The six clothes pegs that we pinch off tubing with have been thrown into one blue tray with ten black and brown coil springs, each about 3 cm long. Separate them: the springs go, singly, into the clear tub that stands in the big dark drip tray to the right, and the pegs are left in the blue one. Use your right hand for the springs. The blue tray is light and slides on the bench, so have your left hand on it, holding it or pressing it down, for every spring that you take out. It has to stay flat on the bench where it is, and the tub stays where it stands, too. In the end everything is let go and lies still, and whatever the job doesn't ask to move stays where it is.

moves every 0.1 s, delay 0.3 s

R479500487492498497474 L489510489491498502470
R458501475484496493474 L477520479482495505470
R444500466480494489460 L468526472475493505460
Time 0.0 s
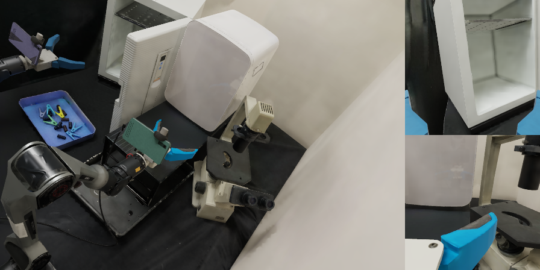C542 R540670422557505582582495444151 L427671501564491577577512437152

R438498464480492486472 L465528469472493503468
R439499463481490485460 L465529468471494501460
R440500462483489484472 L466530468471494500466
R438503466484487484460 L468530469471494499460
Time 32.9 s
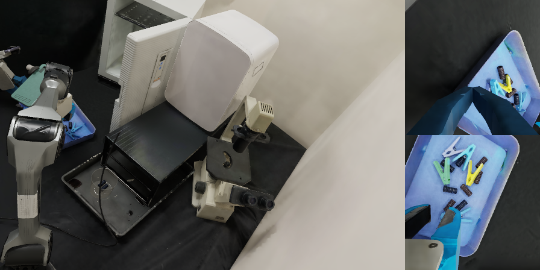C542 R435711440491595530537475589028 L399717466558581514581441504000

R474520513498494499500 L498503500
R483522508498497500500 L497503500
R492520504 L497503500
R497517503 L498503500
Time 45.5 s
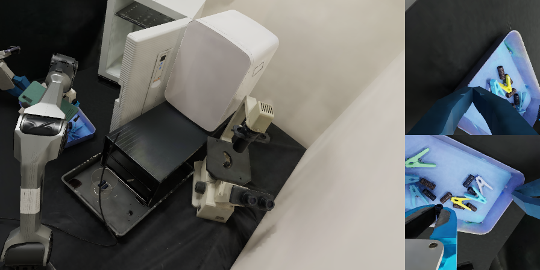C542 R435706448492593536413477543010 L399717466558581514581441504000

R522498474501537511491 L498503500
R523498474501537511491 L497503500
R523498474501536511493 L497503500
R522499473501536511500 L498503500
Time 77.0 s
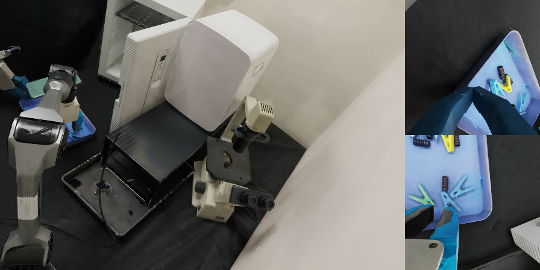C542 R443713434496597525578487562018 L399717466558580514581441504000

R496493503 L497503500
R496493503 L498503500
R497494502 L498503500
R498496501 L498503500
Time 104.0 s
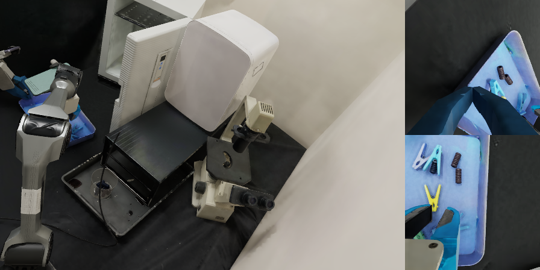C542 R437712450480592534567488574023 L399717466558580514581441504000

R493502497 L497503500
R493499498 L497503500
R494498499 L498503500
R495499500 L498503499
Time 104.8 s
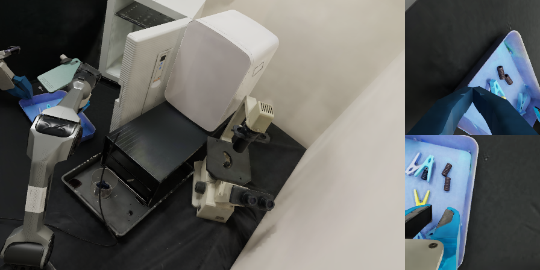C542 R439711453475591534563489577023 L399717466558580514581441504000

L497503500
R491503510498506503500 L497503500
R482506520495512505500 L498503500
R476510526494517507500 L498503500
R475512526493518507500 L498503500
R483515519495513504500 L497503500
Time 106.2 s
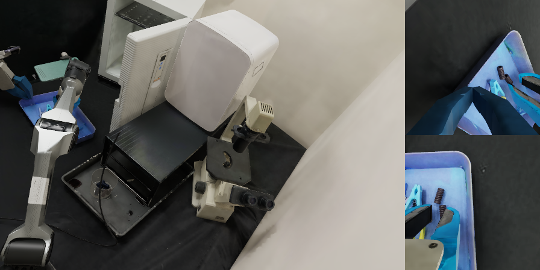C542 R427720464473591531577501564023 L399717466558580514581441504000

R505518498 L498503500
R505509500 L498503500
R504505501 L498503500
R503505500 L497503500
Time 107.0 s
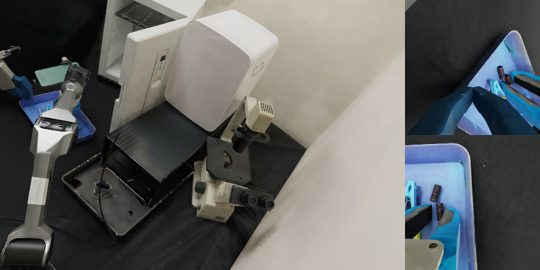C542 R428725464474591532577500563023 L399717466558580514581441504000

R502503499499500500490 L498503500
R502503499499500500490 L497503500
R501488500500499499490 L497503500
R501472501500497498490 L497503500
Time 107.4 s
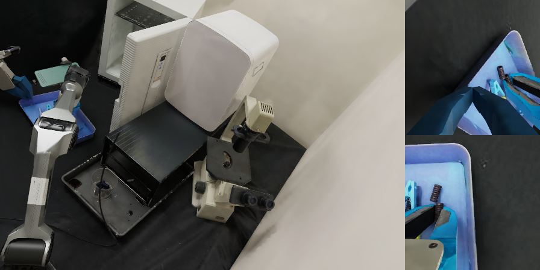C542 R427725464474591532577500563011 L399717466558580514581441504000

R508461491500497498490 L498503500
R514452482 L498503500
R524453471 L498503500
R533455463503500501490 L497503500
R524466476504500501490 L497503500
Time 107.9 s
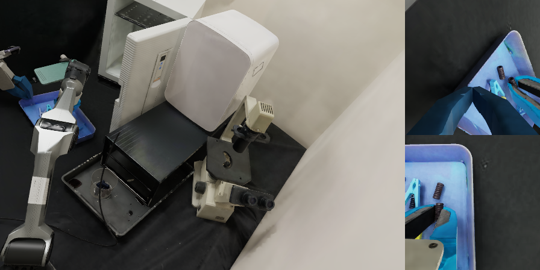C542 R429719461475592529575500566011 L399717466558580514581441504000

R512476493505501501490 L497503500
R501483504504501502490 L498503500
R497487505504500502490 L498503500
R495487504503500502490 L498503500
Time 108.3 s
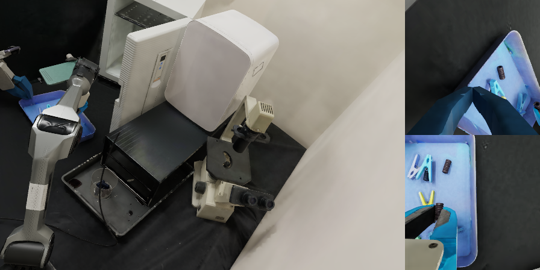C542 R439710451476593528575499566011 L399717466558580514581441504000

R495487504503500502490 L497503500
R496488504503500501490 L497503500
R497490504 L497503500
R499493503 L498503500
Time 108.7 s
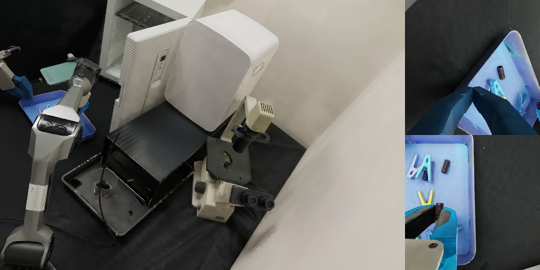C542 R438710451475592529575500566011 L399717466558580514581441504000

R500496502 L498503499
R500498502 L498503499
R500499501 L497503500
L497503500
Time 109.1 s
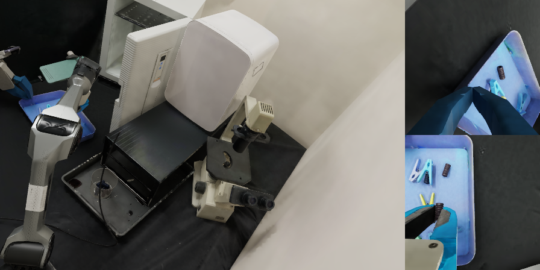C542 R438708452474592531575499566011 L399717466558580514581441504000

L498503500
L498503500
L497503500
R511496479498510500490 L497503500
R522492457497519501490 L498503500
R531491441496526501490 L498503500
R536492438495528500490 L497503500
R540494438495529499490 L497503500
R541495437494529499490 L498503500
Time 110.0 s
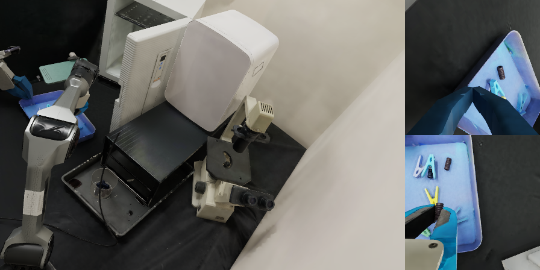C542 R441704441478592533584501554011 L399717466558580514581441504000

R542496436494529499490 L498503500
R543497436494528500490 L498503500
R547500436494528500490 L497503500
R549503435492529500490 L497503500
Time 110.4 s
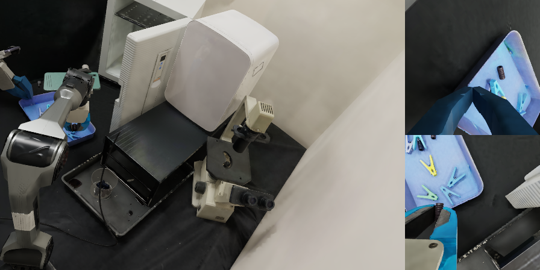C542 R452699421489593535597502525011 L399717466558580514581441504000

R555507438491531500490 L497503500
R558511442491532500490 L498503500
R559518448490530500490 L498503500
R557524452489527501490 L498503500
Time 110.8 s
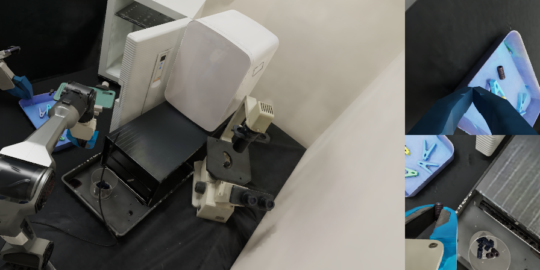C542 R467696403499594533600504493011 L399717466558580514581441504000

R537536465486517502490 L497503500
R519545476484509504490 L497503500
R507547485487503504490 L498503500
R502543489491501503490 L498503500
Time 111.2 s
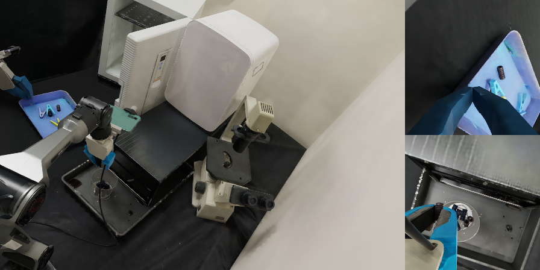C542 R486700391507596526593503462011 L399717466558580514581441504000

R502529492495501501514 L497503500
R501518494496501501506 L497503500
R501511493496501501500 L498503500
R501510492496500501500 L498503500
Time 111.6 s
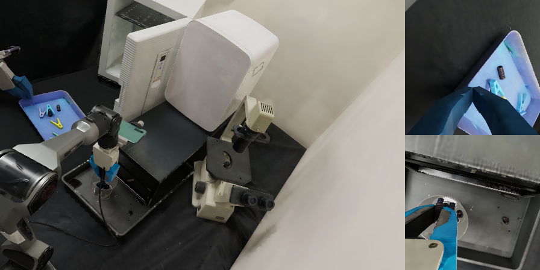C542 R487711389505598517592502461014 L399717466558580514581441504000

R501510493496500501500 L497503500
R501510493496501501500 L497503500
R500508493497501500500 L498503500
R500489494500500499500 L498503500
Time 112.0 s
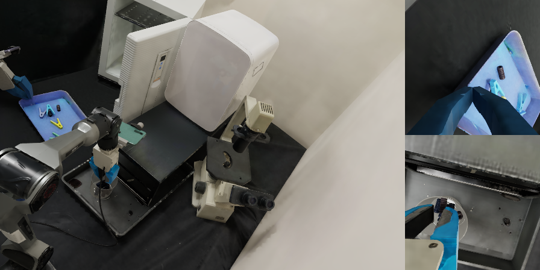C542 R487712389505599516592502460017 L399717466558580514581441504000

R500471494502500499500 L498503500
R490458503507497497500 L497503500
R481451513511495495500 L497503500
R463462527511490495500 L497503500
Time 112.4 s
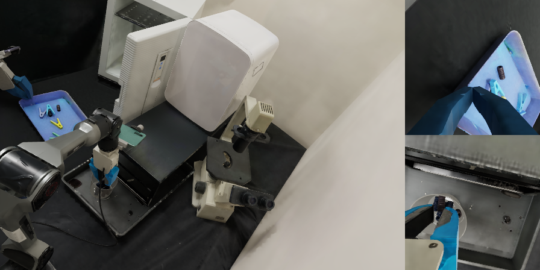C542 R486711387505599515592502460017 L399717466558580514581441504000

R450475535508486496500 L498503500
R446486541506484497500 L498503500
R447492546505484497500 L498503500
R451498552505484497504 L497503500
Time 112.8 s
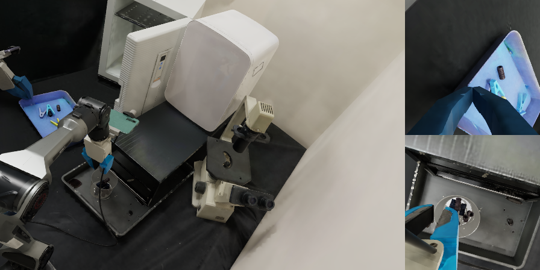C542 R476700394507597525595501469017 L399717466558580514581441504000

R453501557505485497500 L497503500
R456504561506485498500 L497503500
R457505562506485498500 L498503500
R458506563506484498500 L498503500
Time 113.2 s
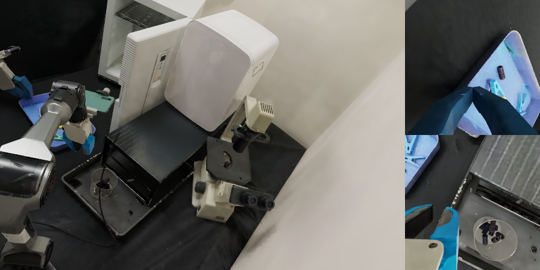C542 R459700408504596529599500488020 L399717466558580514581441504000

R458506563506483497500 L498503500
R457506563506483497500 L497503500
R457505562506483497500 L497503500
R457505562506482497500 L497503500
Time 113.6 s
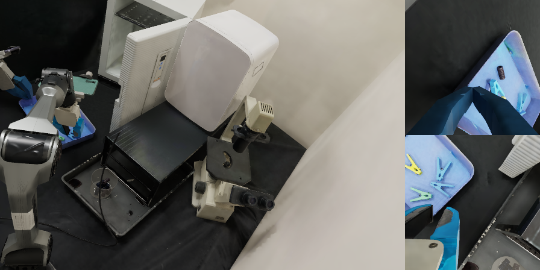C542 R446705428501594533600498504020 L399717466558580514581441504000

R456505561506482498500 L498503500
R462504548504485499500 L498503499
R469503535503488499500 L498503499
R480499518501493499500 L497503500
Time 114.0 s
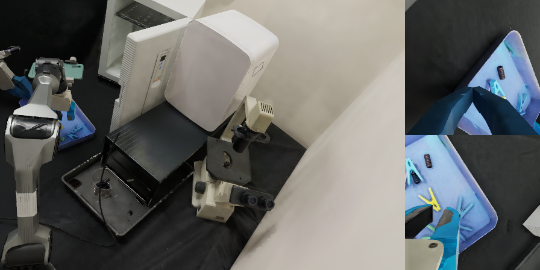C542 R433709449497592538597494522020 L399717466558580514581441504000

R489496507501496499500 L497503500
R494494501 L497503500
R495493500 L498503500
R495493500 L498503500
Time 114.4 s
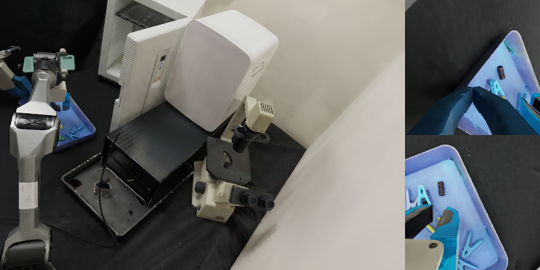C542 R426712458494592539595493531020 L399717466558580514581441504000

R495493500 L498503500
R496494500 L497503500
R497495500 L497503500
R499496500 L497503500
R500497500 L498503500
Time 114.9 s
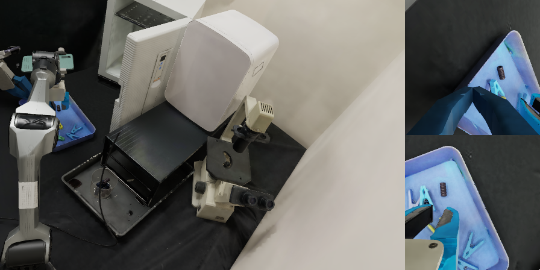C542 R425712458494592539595493532020 L399717466558580514581441504000

R500497501 L498503499
R500497500 L498503500
R500497500 L497503500
R500498500 L497503500
L497503500
L498503500
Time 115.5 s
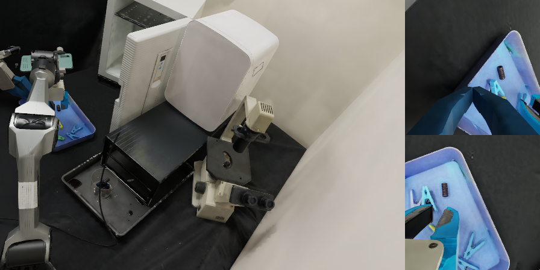C542 R425711458494592539594493532020 L399717466558580514581441504000

L498503500
L498503500
R497503513500496505500 L497503500
R493506525501492510500 L497503500
R489509534502489514500 L497503500
R491515536501488515500 L498503499
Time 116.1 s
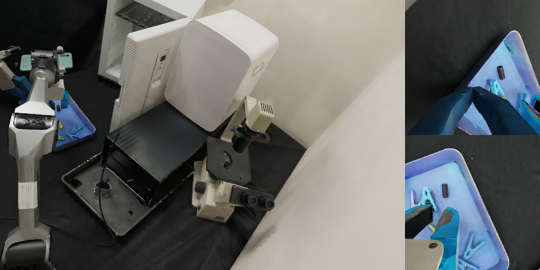C542 R424710459493591540594493533020 L399717466558580514581441504000

R494521527499492510500 L498503500
R495524516498495505500 L498503500
R497523505497498502500 L497503500
R498520500 L497503500
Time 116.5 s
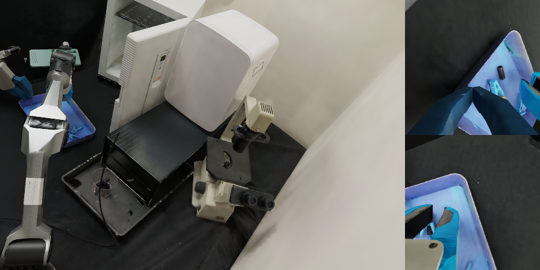C542 R421712472474587542589505544020 L399717466558580514581441504000

R498517499 L498503500
R499516500 L498503500
R499515502 L498503500
R499512503 L497503500
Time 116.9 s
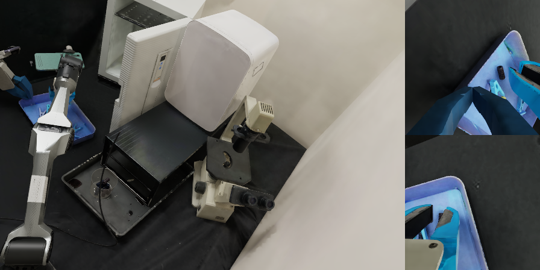C542 R421718472473588539589507546020 L399717466558580514581441504000

R500512502 L497503500
R501513501 L497503500
R500509501 L498503500
R500504502 L498503499
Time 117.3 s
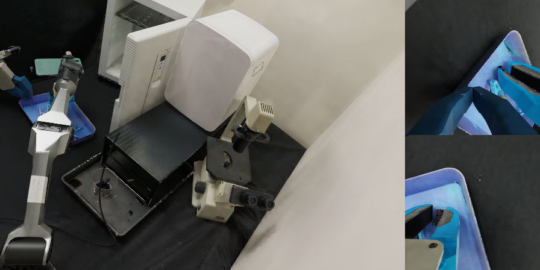C542 R421723471473589537588508546020 L399717466558580514581441504000

R500503502 L498503500
R500503502 L497503500
R501503502500501501480 L497503500
R501502502500501501480 L497503500
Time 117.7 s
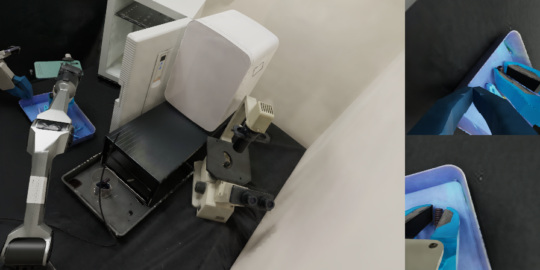C542 R420725471472588538588508546020 L399717466558580514581441504000

R501503501500501500490 L498503500
R501503501500501500490 L498503499
R502503500500501500490 L498503500
R501488500500499499490 L497503500
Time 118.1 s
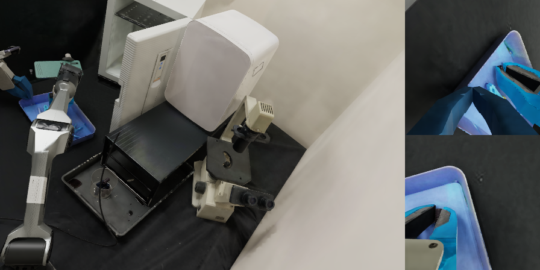C542 R420724472472588539588508546011 L399717466558580514581441504000

R500473500500498499490 L497503500
R504463489500498493490 L497503500
R509459478500498487490 L498503499
R516465463500499480490 L498503500
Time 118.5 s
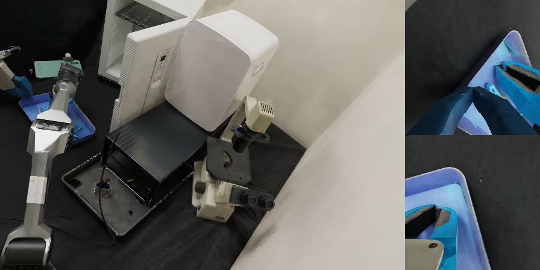C542 R419722472471587539588508547011 L399717466558580514581441504000

R517469451500500476490 L498503500
R512480464500500483490 L497503500
R507488485501500491490 L497503500
R504494499502501497490 L497503500
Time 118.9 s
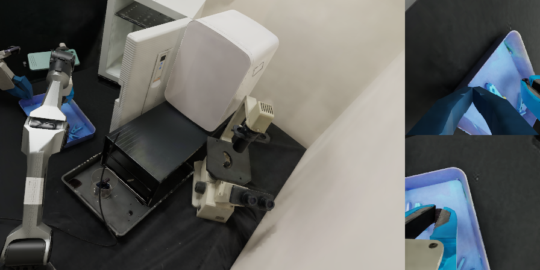C542 R424710462487592538587492549011 L399717466558580514581441504000

R505498501 L498503500
R505497501 L498503500
R503495502 L498503500
R501495502 L497503500
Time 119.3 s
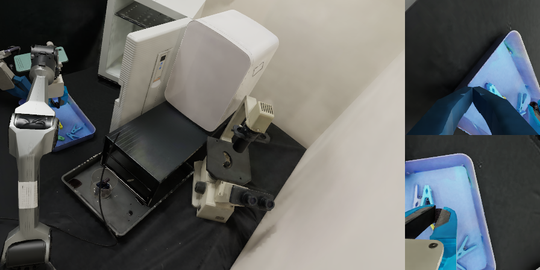C542 R425708457493592538586486549011 L399717466558580514581441504000

R500497501 L497503500
R500498501 L497503500
L498503500
L498503499
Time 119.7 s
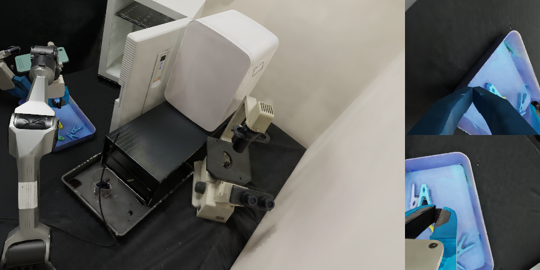C542 R426707458494592539586485548011 L399717466558580514581441504000

L498503500
R514498480498506501490 L497503500
R528495460497513503490 L497503500
R537492447497518504490 L497503500
R543489446498521504490 L498503500
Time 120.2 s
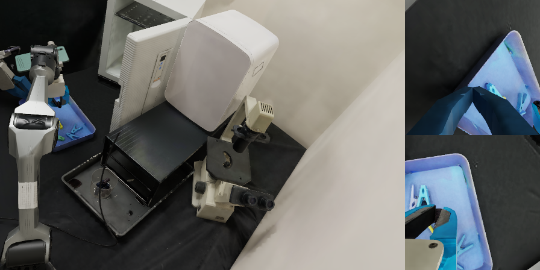C542 R426707456495592539587485547011 L399717466558580514581441504000

R545489447498521504490 L498503500
R544491446498521504490 L498503499
R543492445497521504490 L497503500
R543493444497521504490 L497503500
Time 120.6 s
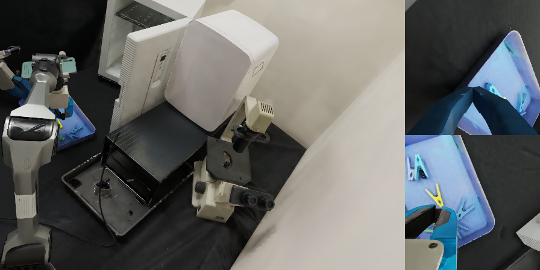C542 R439703437499593536595490529011 L399717466558580514581441504000

R544493443497521503490 L497503500
R545495441496520503490 L498503500
R548498441495520503490 L498503499
R550501442494521504490 L498503500
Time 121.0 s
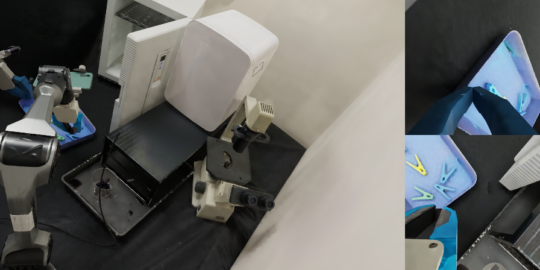C542 R452699419503594535600495506011 L399717466558580514581441504000

R552505446494522505490 L497503500
R553508449494523506490 L497503500
R551515454493521506490 L497503500
R548521457492519506490 L498503500
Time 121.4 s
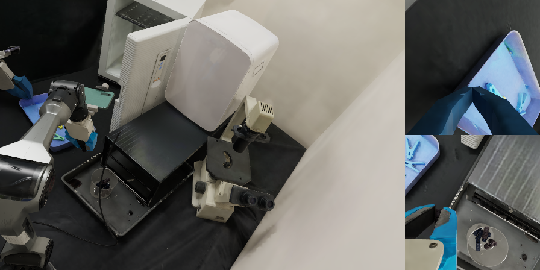C542 R470697402508595531598497482011 L399717466558580514581441504000

R528532470489511507490 L498503500
R511540482487504507490 L498503500
R499542491489500506490 L497503500
R495539495493500504490 L497503500
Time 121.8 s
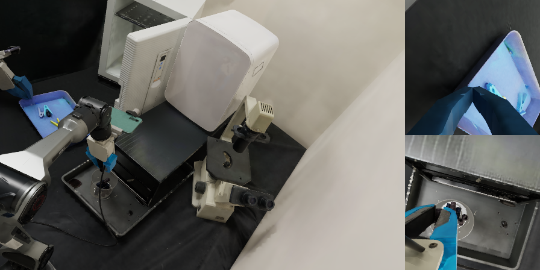C542 R488701389510597523591500460011 L399717466558580514581441504000

R496525497497500503514 L497503500
R497514498498500502507 L498503500
R497508499 L498503500
R498507498 L498503500
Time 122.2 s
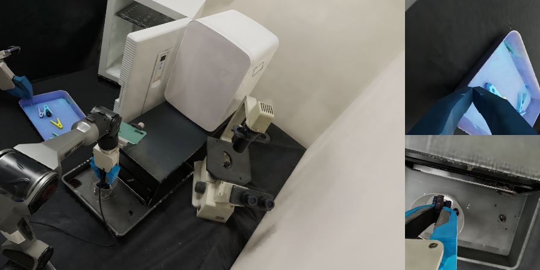C542 R488712387506599515592500460014 L399717466558580514581441504000

R497507497498501502500 L497503500
R497507497498501502500 L497503500
R497506498 L497503500
R498489497500500501500 L498503499
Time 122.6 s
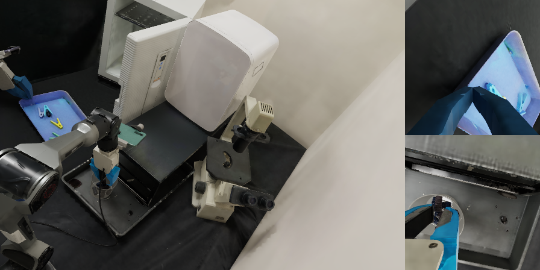C542 R488712388507599515592500460018 L399717466558580514581441504000

R498472496502500500500 L498503500
R490458503506497497500 L498503500
R483449513512494495500 L497503500
R466460526511487495500 L497503500
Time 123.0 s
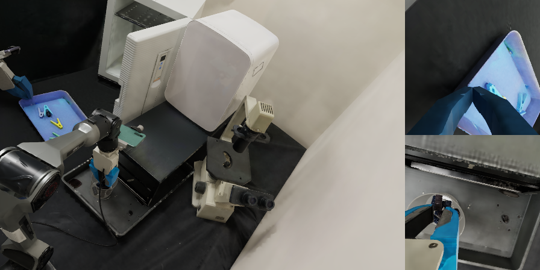C542 R487712387505599514591501460018 L399717466558580514581441504000

R455473534507482495500 L497503500
R449485539504478495500 L498503499
R448491541503477495500 L498503499
R449498543503478495511 L498503500
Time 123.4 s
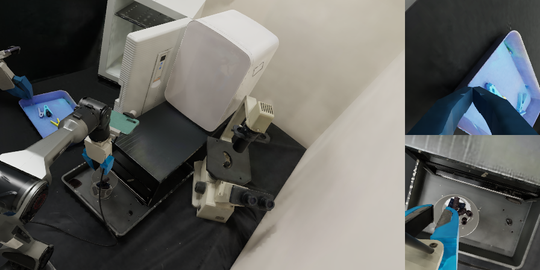C542 R477700393507597525596501472018 L399717466558580514581441504000

R451501547504479495511 L497503500
R452503550505480495505 L497503500
R453505552505480496500 L497503500
R453506553505479496500 L498503500
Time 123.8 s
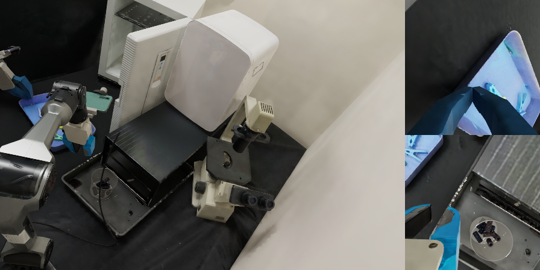C542 R459700406504596527600497497028 L399717466558580514581441504000

R452506553505478495500 L498503500
R451506553505477495500 L497503500
R451505553505477495500 L497503500
R452505553505477495500 L497503500
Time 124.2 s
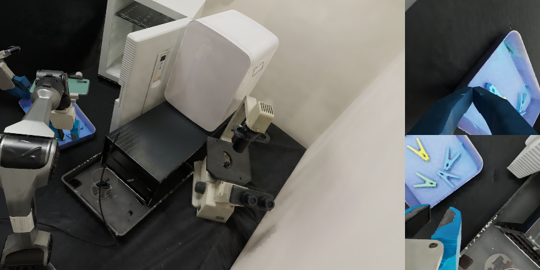C542 R443705422500595530598494519028 L399717466558580514581441504000

R450506552505477496500 L498503500
R458504541504480497500 L498503500
R466502530503484498500 L498503500
R480498515501491498500 L497503500
